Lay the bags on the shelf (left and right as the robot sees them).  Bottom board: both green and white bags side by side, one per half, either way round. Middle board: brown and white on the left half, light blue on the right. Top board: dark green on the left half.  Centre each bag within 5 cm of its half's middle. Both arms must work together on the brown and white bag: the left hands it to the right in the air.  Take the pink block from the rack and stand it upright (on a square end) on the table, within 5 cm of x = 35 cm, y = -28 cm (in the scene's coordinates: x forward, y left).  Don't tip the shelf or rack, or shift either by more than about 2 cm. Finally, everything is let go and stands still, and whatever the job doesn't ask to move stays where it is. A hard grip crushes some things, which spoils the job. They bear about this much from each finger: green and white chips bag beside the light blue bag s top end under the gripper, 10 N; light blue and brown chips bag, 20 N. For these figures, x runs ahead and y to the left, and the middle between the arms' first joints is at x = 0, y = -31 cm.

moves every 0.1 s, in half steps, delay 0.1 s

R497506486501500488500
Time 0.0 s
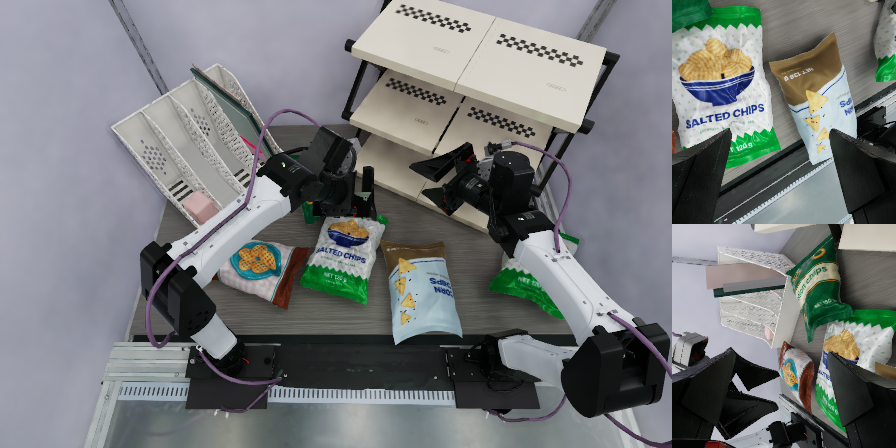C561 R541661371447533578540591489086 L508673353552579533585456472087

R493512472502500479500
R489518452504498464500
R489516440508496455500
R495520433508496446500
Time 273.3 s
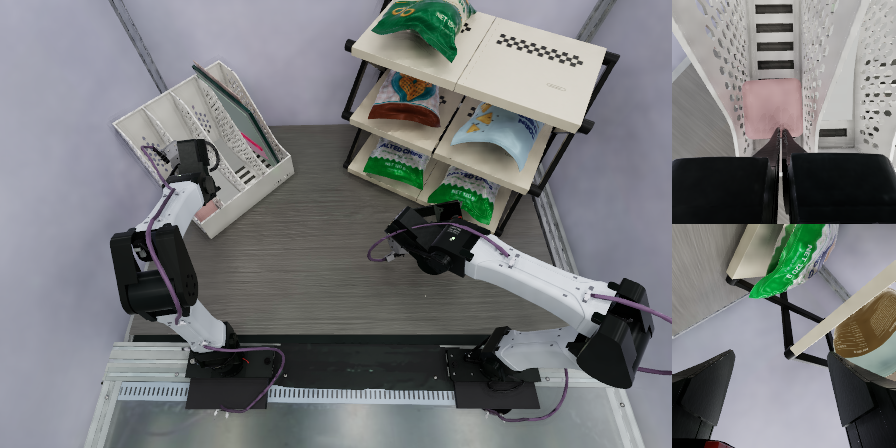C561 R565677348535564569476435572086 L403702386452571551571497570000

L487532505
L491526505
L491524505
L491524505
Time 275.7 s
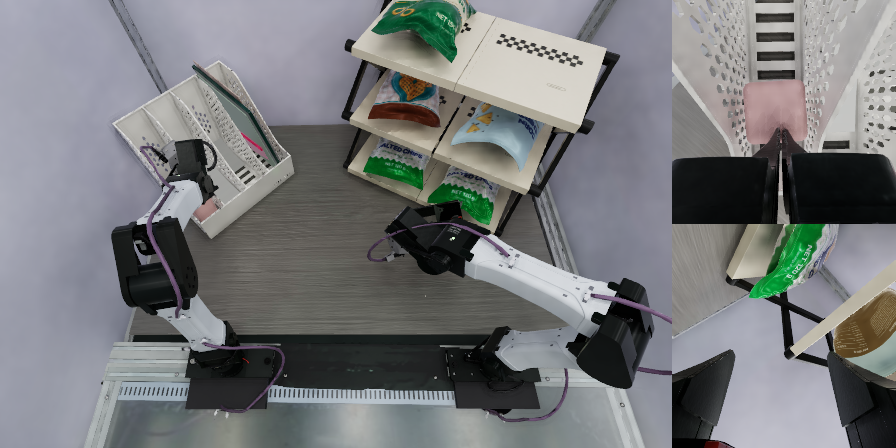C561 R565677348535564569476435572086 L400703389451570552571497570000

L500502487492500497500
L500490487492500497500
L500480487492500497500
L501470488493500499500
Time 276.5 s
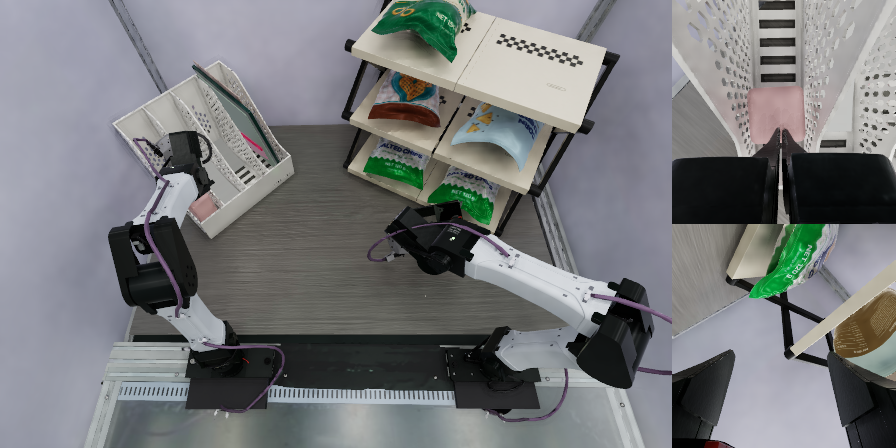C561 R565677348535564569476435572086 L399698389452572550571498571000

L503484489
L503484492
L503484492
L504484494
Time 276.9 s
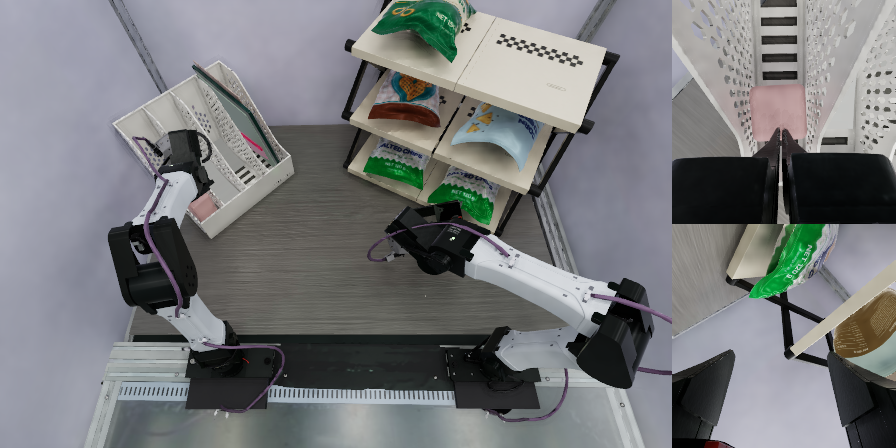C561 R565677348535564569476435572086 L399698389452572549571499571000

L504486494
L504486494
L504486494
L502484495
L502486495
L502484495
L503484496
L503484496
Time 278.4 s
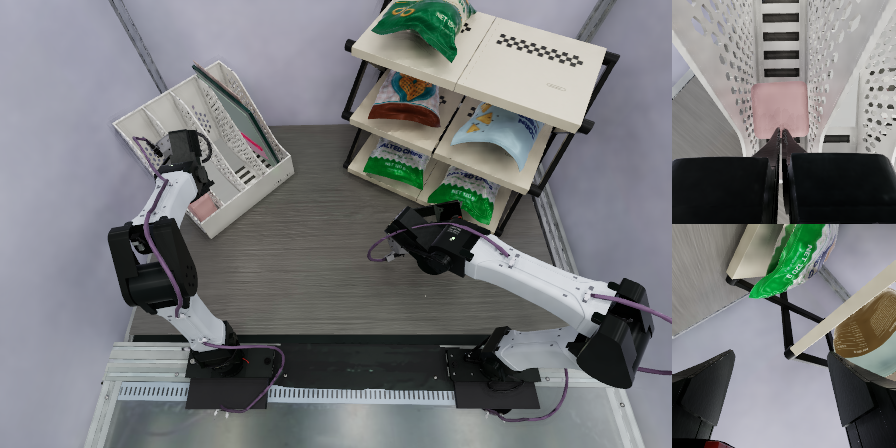C561 R565677348535564569476435572086 L399699388452573548571500571000

L487478514
L480480522
L477492521
L481508516
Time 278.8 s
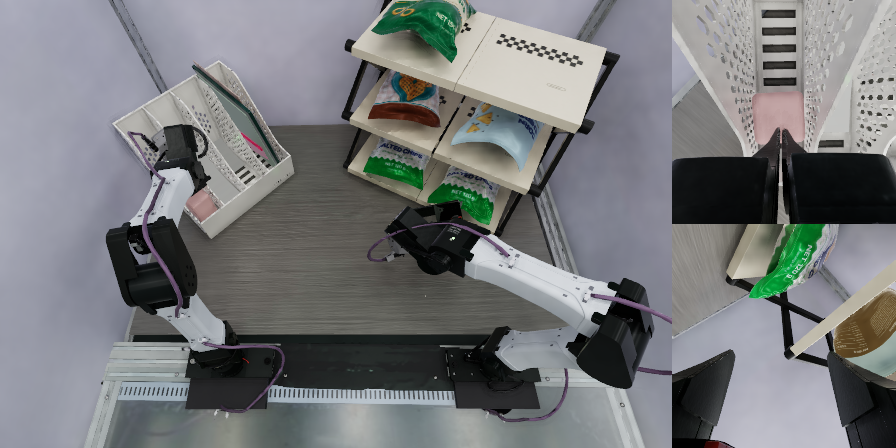C561 R565677348535564569476435572086 L397694390451571551570498571000

L486520512495502498500
L490520512
L489516513
L490516512
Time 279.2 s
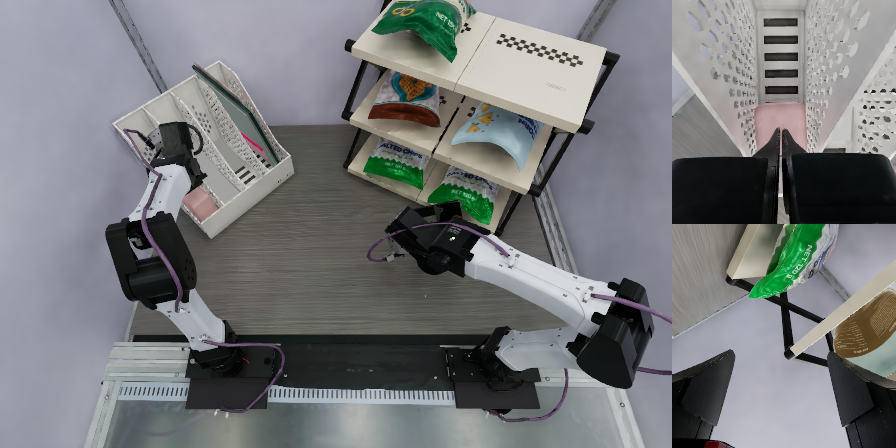C561 R565677348535564569476435572086 L395696392451572550570498571000

L494520510
L497518508
L497514508
L497510508
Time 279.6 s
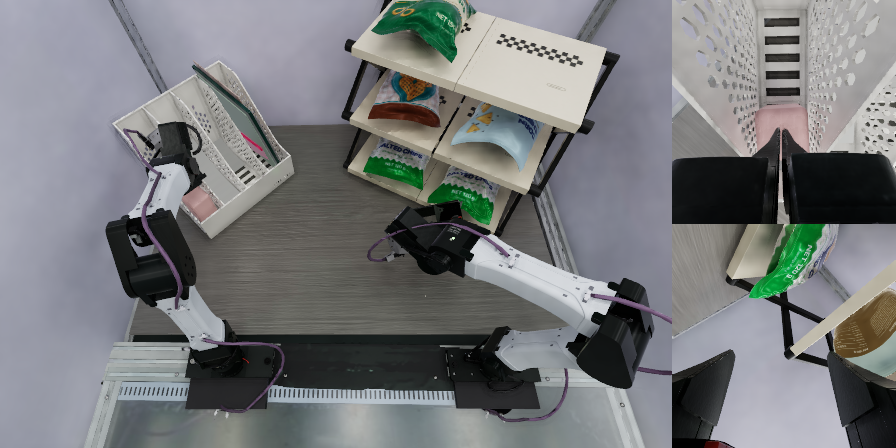C561 R565677348535564569476435572086 L394697393452573549571499571000

L497508508
L497508508
L497508508
L497508508
L499508507
L498506505
hold
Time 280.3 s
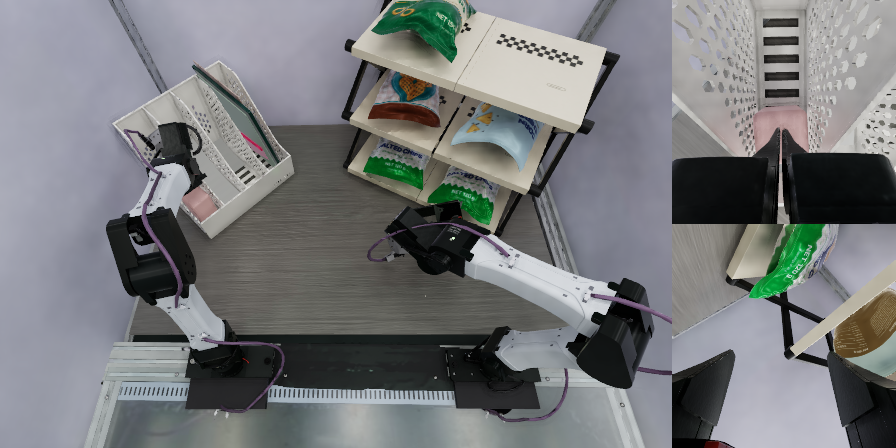C561 R565677348535564569476435572086 L394698393452573549571499571000

hold
hold
hold
L500510500
L500516500
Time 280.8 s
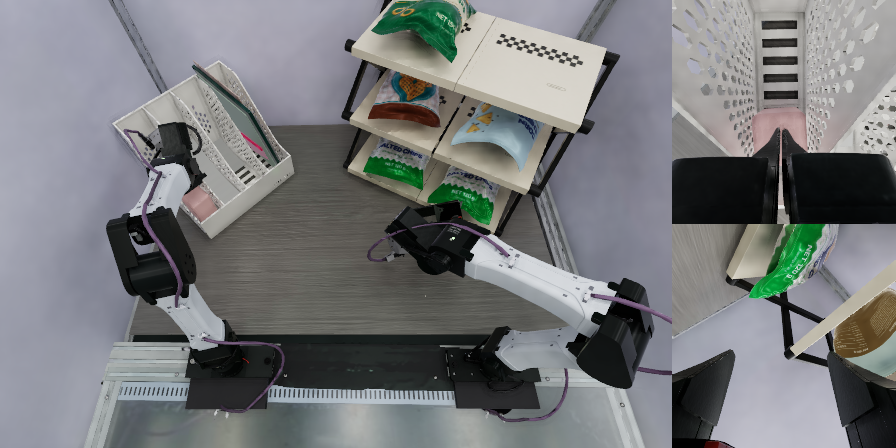C561 R565677348535564569476435572086 L394698394452572550571498571000

L500522500
L501528497
L503532492
L503534489
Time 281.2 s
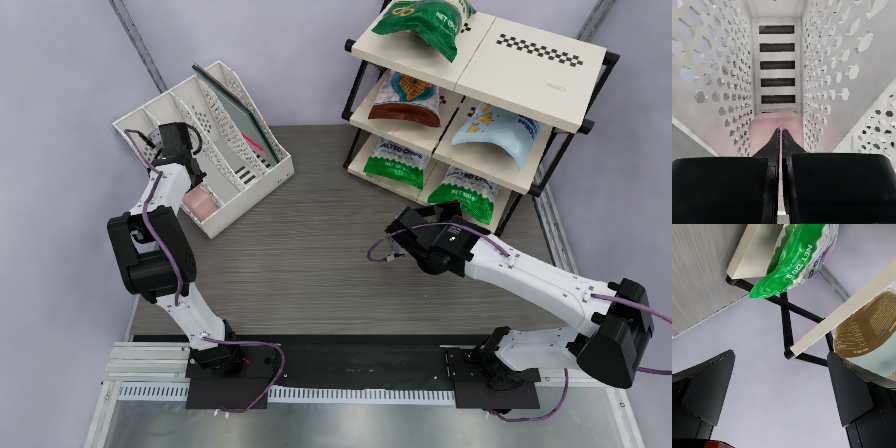C561 R565677348535564569476435572086 L393699395452571551571497571000

L504534487
L504532487
L505532484
L508530480
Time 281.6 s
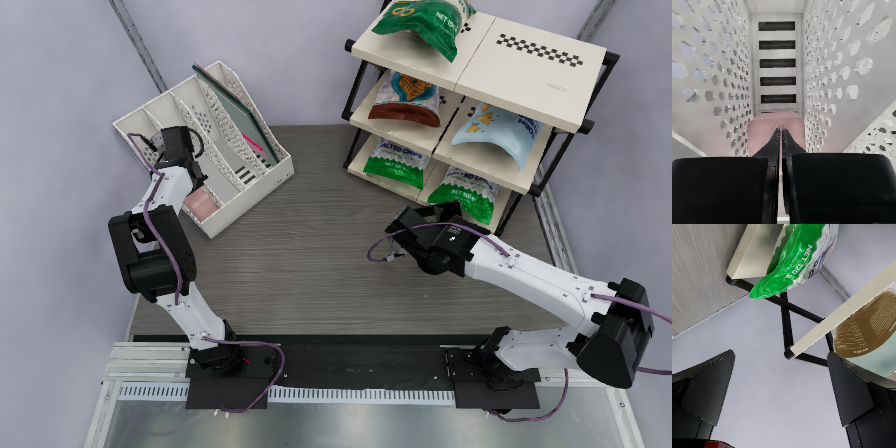C561 R565677348535564569476435572086 L393701395452571551571498571000

L510524479
L512516480
L517512476
L520508469
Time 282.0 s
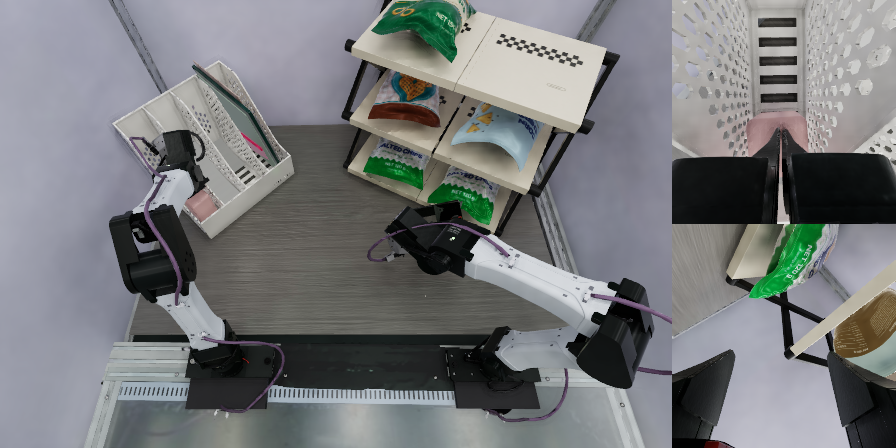C561 R565677348535564569476435572086 L394703395452571551571497571000

L523506466
L523504461493500499500
L525506462493498499500
L527506461493498499500
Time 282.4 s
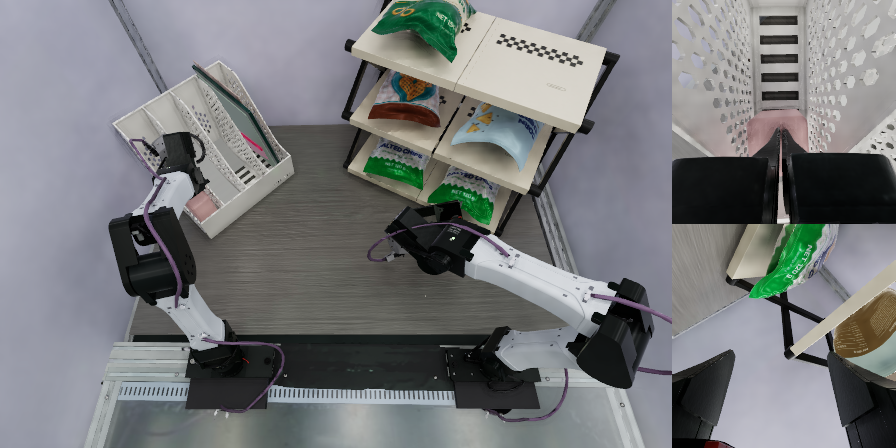C561 R565677348535564569476435572086 L394703393452571552571497570000

L527506461493498499500
L526506459493498499500
L525508458493496499500
L525508458493496499500
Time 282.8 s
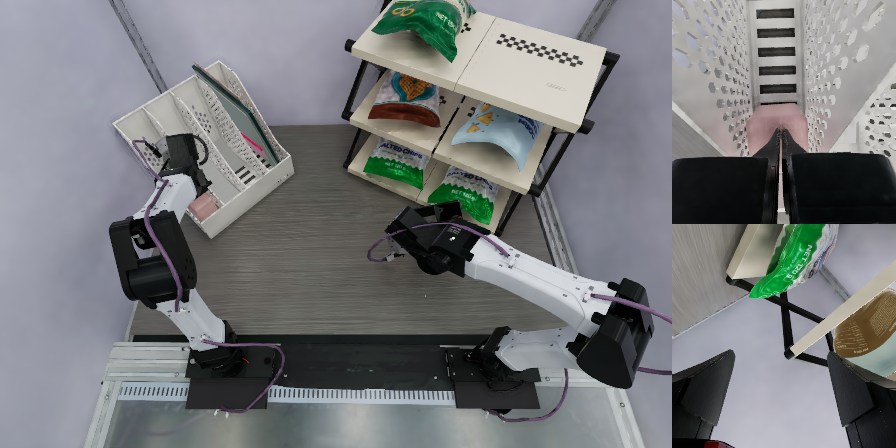C561 R565677348535564569476435572086 L396702392452571552572497569000

L524508459493494499500
L524510459493494499500
L524510459493494499500
L525510456493496499500
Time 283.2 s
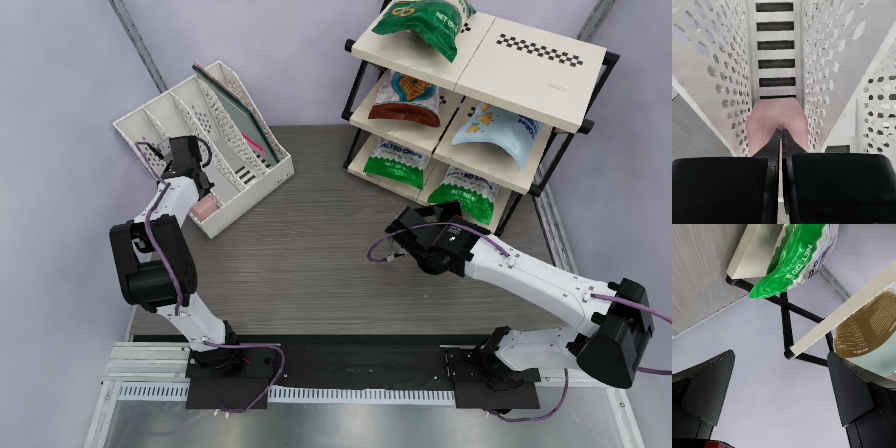C561 R565677348535564569476435572086 L399702390452570553572497570000

L525510456492496497500
L523512457492496497500
L521512458493496499500
L523512457493496499500
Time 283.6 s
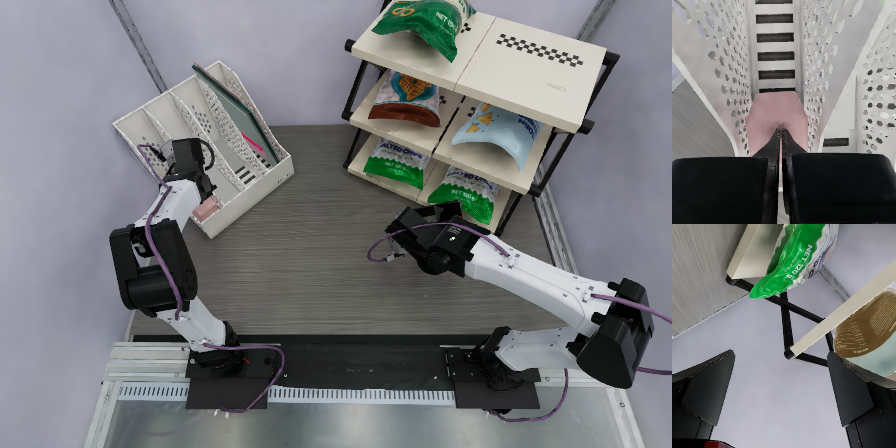C561 R565677348535564569476435572086 L400702388453570553572497569000

L522512459491494500500
L520512460493494499500
L518512461493494499500
L516512460493494499500
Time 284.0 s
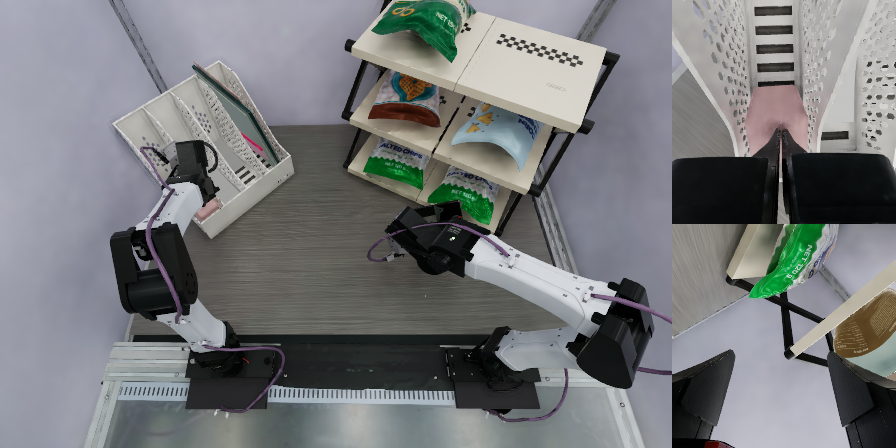C561 R565677348535564569476435572086 L402702387453570553572497569000

L515512463493494499500
L512512467491494500500
L508506471491496500500
L503500476491496500500
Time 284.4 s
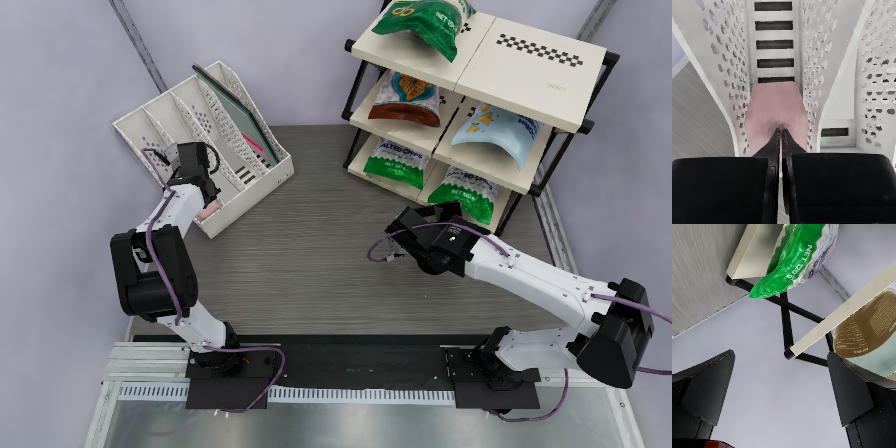C561 R565677348535564569476435572086 L403702386453571553572496570000

L499494480491496500500
L495486487493496499500
L495478491494496501500
L495472496
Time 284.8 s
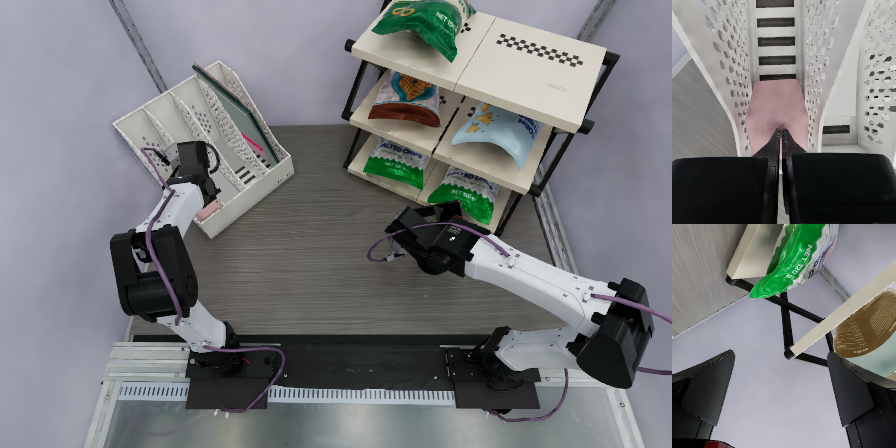C561 R565677348535564569476435572086 L403701385453572551572497570000

L497472495
L499476489
L501486484494498501500
L501492484494498501500
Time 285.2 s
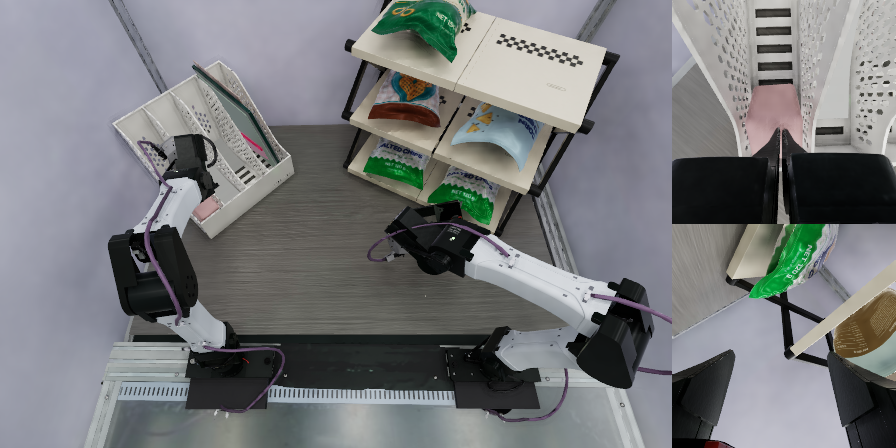C561 R565677348535564569476435572086 L403698386453572552572497570000

L499492485
L499490489
L499490489
L500490491
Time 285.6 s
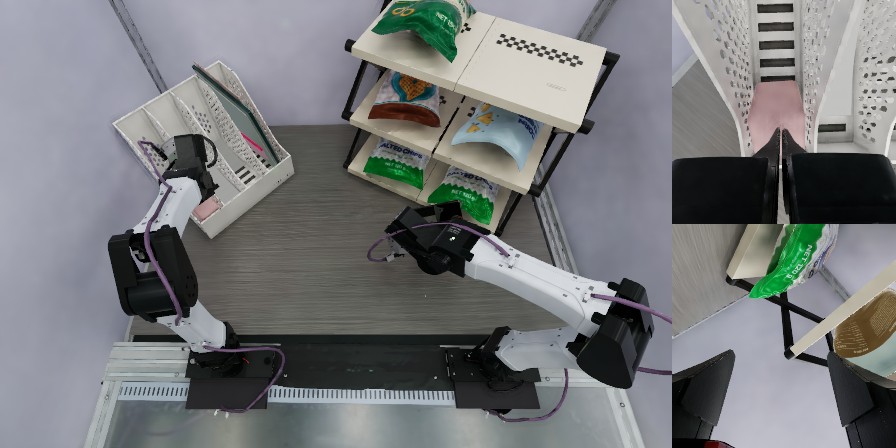C561 R565677348535564569476435572086 L403698386453572551572498570000

L500490491
L500490491
L500490491
L500490491
L500490491
L498488492
L497488495
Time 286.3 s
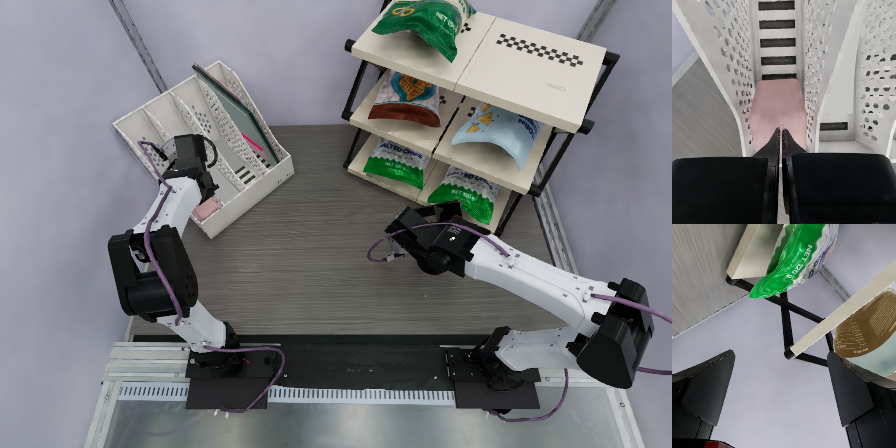C561 R565677348535564569476435572086 L403698385453573549572499570000

L498488496
L499488498
L497488499
L497488499
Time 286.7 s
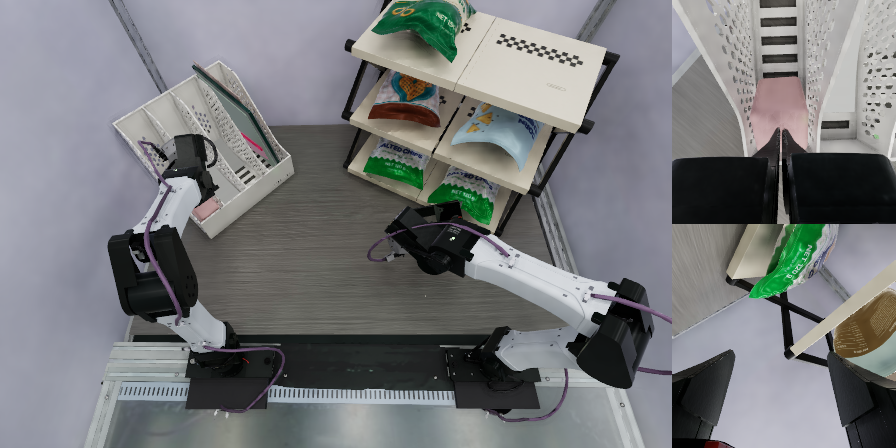C561 R565677348535564569476435572086 L403698384453574549572499570000

L497488499
L505484493
L512480485
L519480477
L523482470504496503500
L520492474
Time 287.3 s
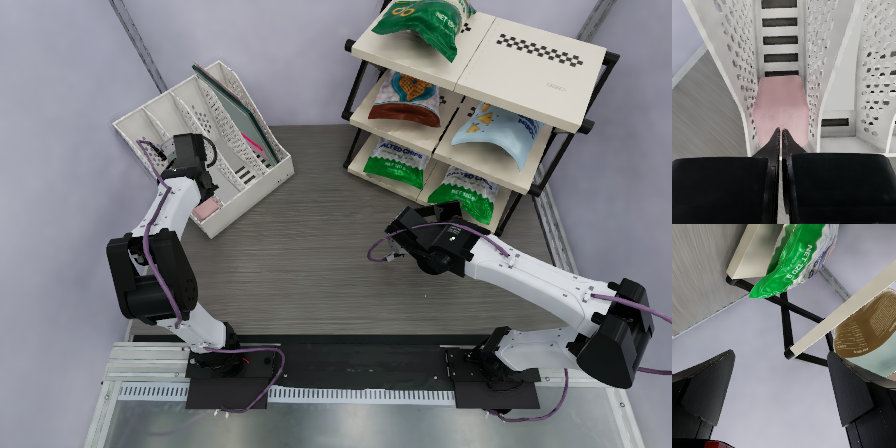C561 R565677348535564569476435572086 L404695384453572551572499569000

L520510469
L517522467496494500500
L516526465496494500500
L516522469497496499530
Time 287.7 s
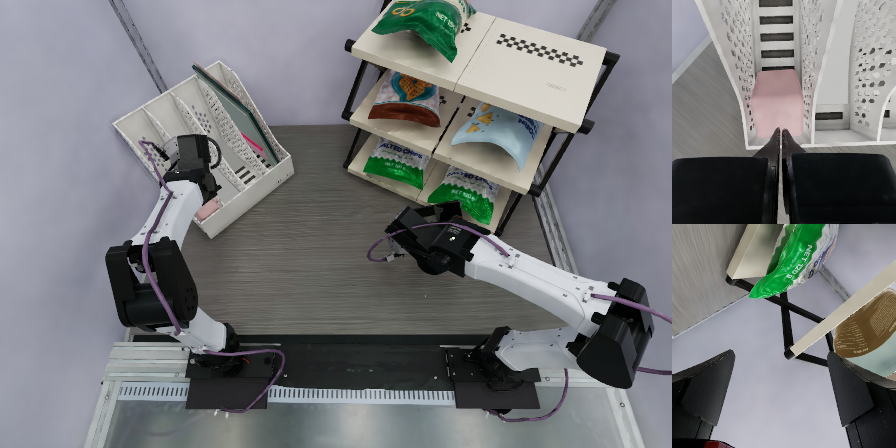C561 R565677348535564569476435572086 L407695381453572551572499570000

L515520472498496501530
L510518477498496501526
L510520479498496501536
L509520482500496500534
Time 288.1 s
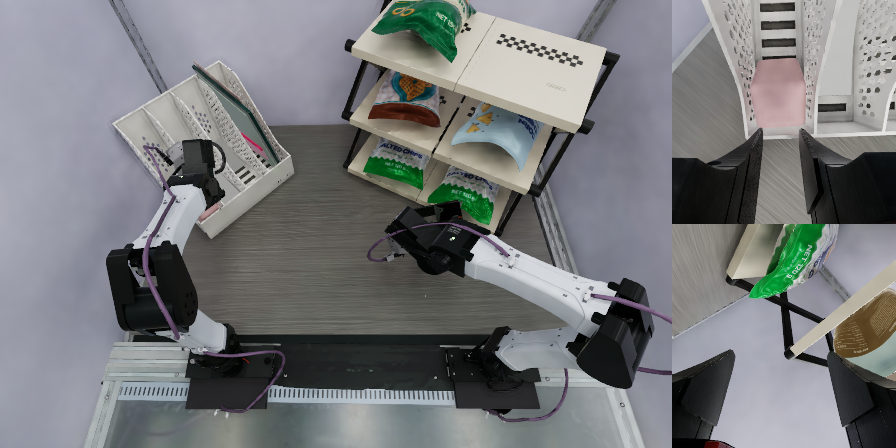C561 R565677348535564569476435572086 L409696379453573550572499569039

L505518484500496500525
L504512487
L503508492
L503506492
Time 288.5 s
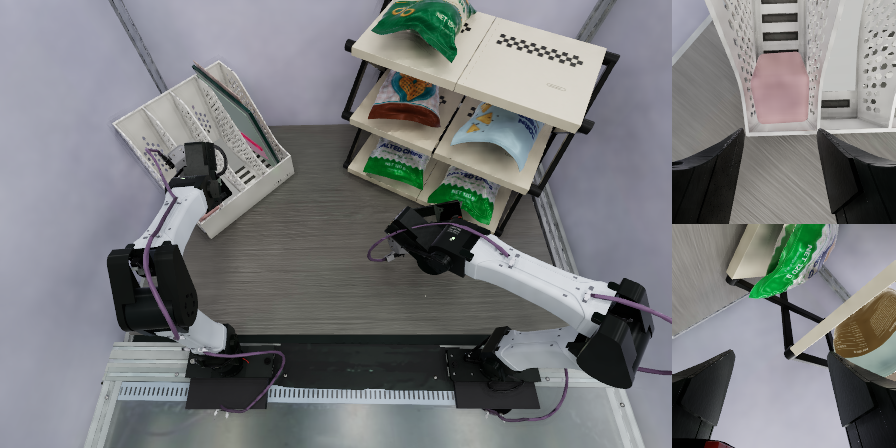C561 R565677348535564569476435572086 L409697378453573549572500570064

L503506492
L503506492
L503506492
L503506492
L504506494
L501504497
hold
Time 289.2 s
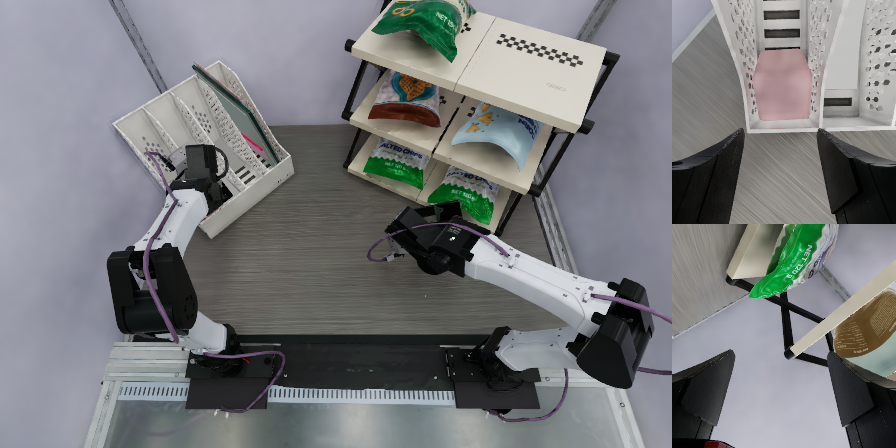C561 R565677348535564569476435572086 L409698377452573549571499570064

hold
hold
hold
hold
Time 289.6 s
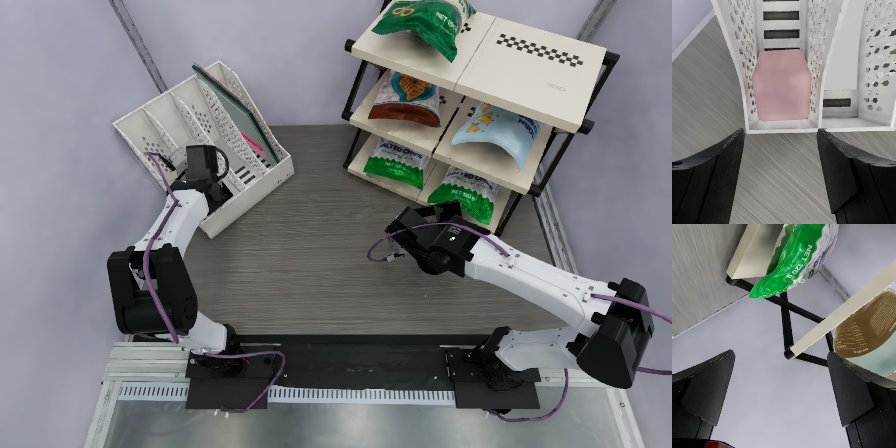C561 R565677348535564569476435572086 L409698377452573549571499571064

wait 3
L498506505
L495512512
L497512511
L493518513
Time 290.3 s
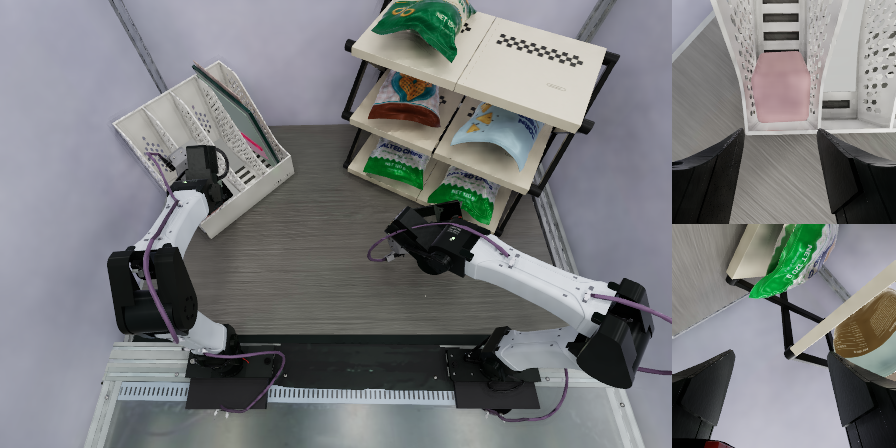C561 R565677348535564569476435572086 L409698378452572550571498571064

L493524513
L493528513
L492532511
L489532510
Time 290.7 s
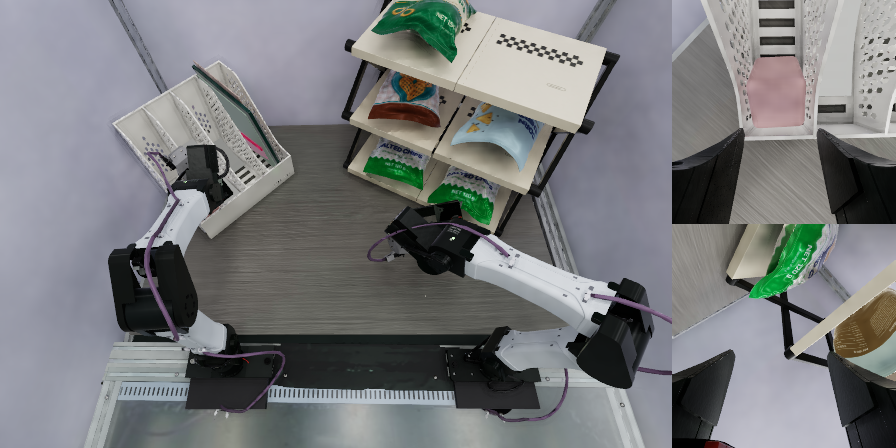C561 R565677348535564569476435572086 L409699380452571551571497571064

L489530510
L488530508494502501500
L491528505493502499500
L492524502493502499500
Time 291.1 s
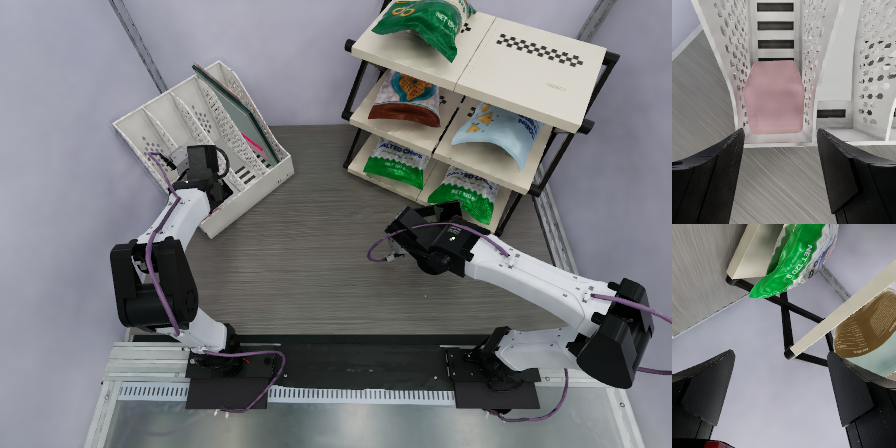C561 R565677348535564569476435572086 L408700381451571551570497571064

L493522499493502499500
L493522499493502499500
L496522500493502499500
L495522498493502499500
L495522498491502500500
L495522498491502500500
L495522498491502500500
L495522498491502500500
L495522498491502500500
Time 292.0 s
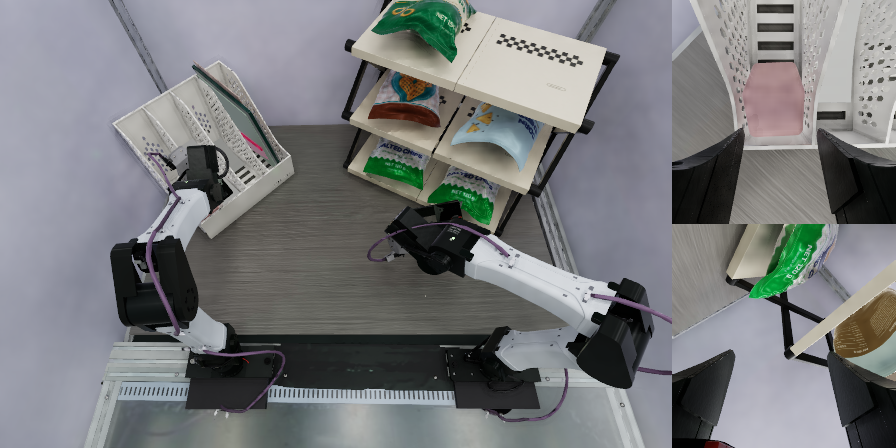C561 R565677348535564569476435572086 L408701381451571551570497571064

L495518498493502499500
L495518498493502499500
L496518500493502499500
L495518498493502499500
L496518497493502499500
L495518498493502499500
L495518498493502499500
L496518500493502499500
L495518498493502499500
L495518498493502499500
L496516497493502499495
L495516496493502499495
L495516496493502499495
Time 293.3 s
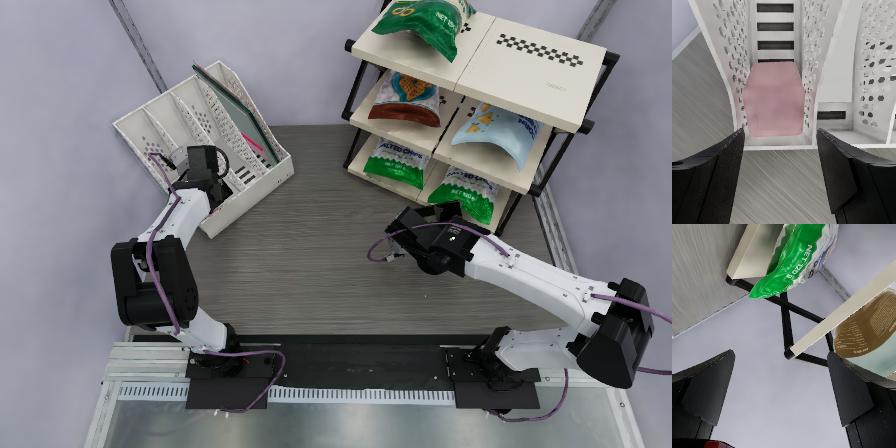C561 R565677348535564569476435572086 L408701382452571552570496571062

L493516495492502502500
L493516495492502502500
L493516495492502502500
L492516493492502502500
L492516493492502502500
L493516495493500499500
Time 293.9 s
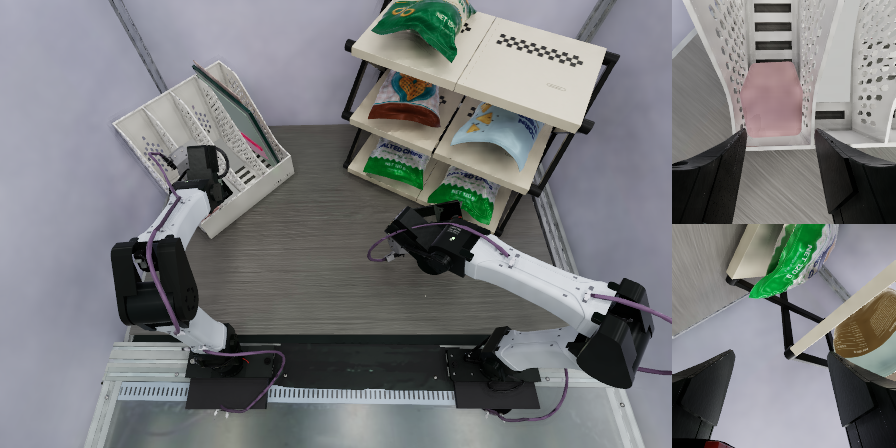C561 R565677348535564569476435572086 L408701382452571552571496570060

L495516494493500499500
L494516492493500499500
L495516494493500499500
L494516492493500499500
L492516493493500499500
L495516494493500499500
L493516495493500499500
L492516493493500499500
L495516494493500499500
L495516494493500499500
L492516493493500499500
L492516493493500499500
L494516492493500499500
L494516492493500499500
L494508492493500499500
L495500491493500499500
L498492487493500499507
L502484486493500499507
L504478482494500501506
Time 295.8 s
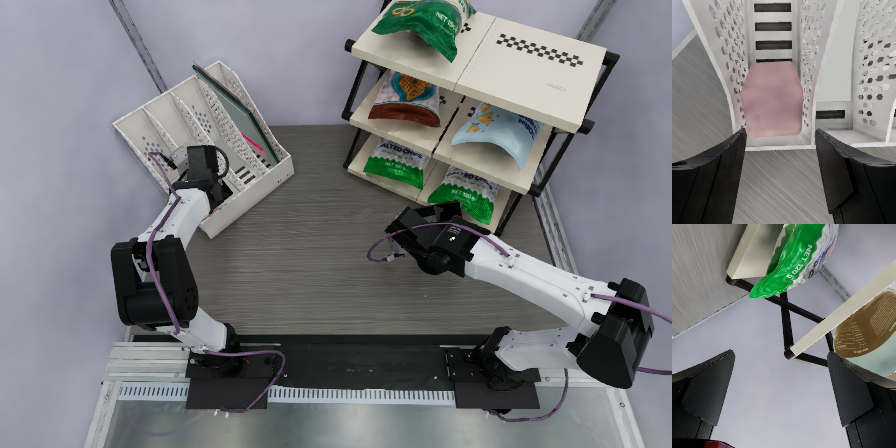C561 R565677348535564569476435572086 L408701381452571551571497570063

L510470484
L509466491503500501496
L508464498
L502466504507500501500
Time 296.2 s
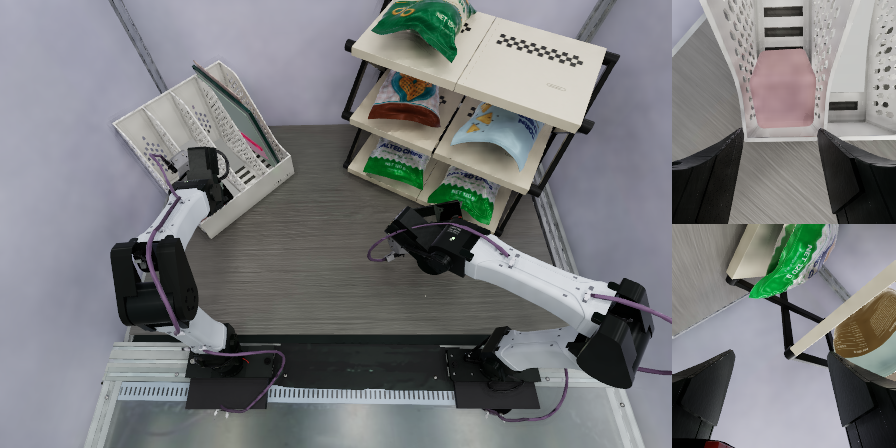C561 R565677348535564569476435572086 L408702378452574547571501571064

L501474506507500501500
L500476509507500501500
L501478511507500501500
L501478511507500501500
L504478512507500501500
L503478510507500501500
L504478512507500501500
L504478512507500501500
L503478510507500501500
L503478510507500501500
L503478510507500501500
L504478512507500501500
L504478512507500501500
L501478511507500501500
L501478511507500501500
L501478511507500501500
L503478510507500501500
L503478510507500501500
L503478510507500501500
L501478511507500501500
L501478511507500501500
L500478509
L500480509
L500480509
L500480509
L500480509
L500480509
L500482509
L499486507
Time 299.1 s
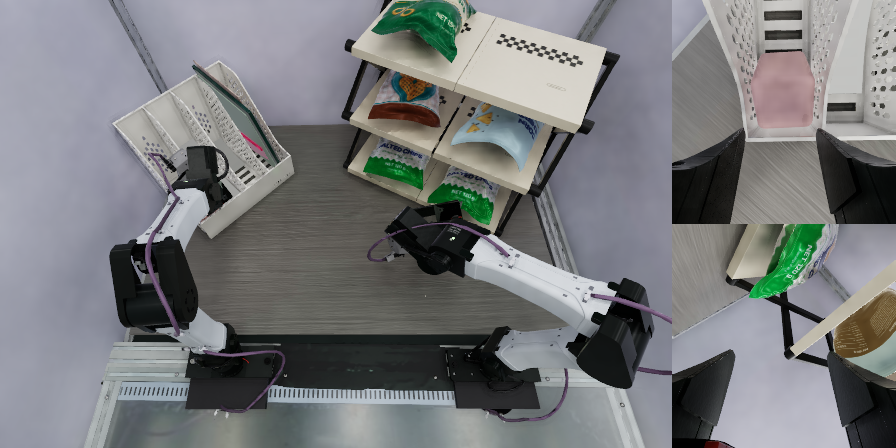C561 R565677348535564569476435572086 L408700379452573549571500571062

L500492504
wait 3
L496500502
L495500503
L491500505
L492500506
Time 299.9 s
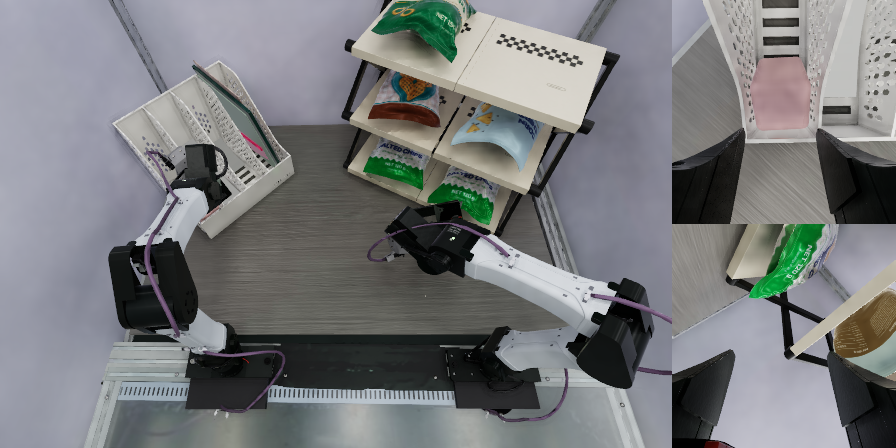C561 R565677348535564569476435572086 L408699379451572550571499571062

L490502507
L489506505
L492508502
L496512500
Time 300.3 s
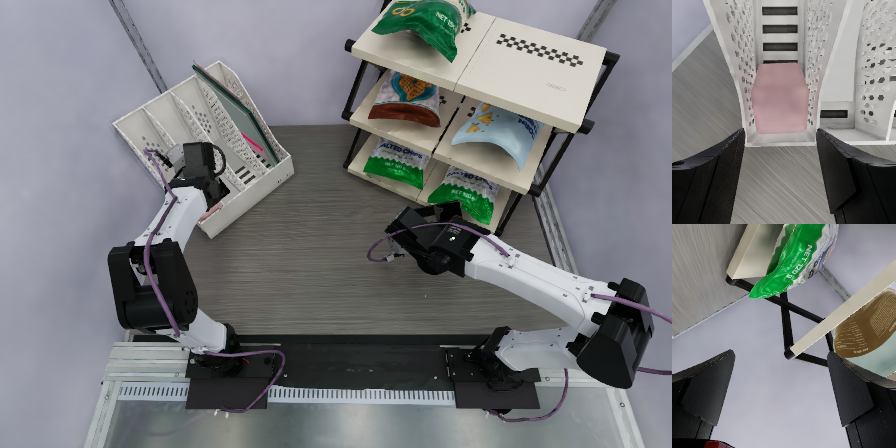C561 R565677348535564569476435572086 L407698380451571551570498571062

L498512501495502498500
L498512501
L498512501
L498516496495502498500
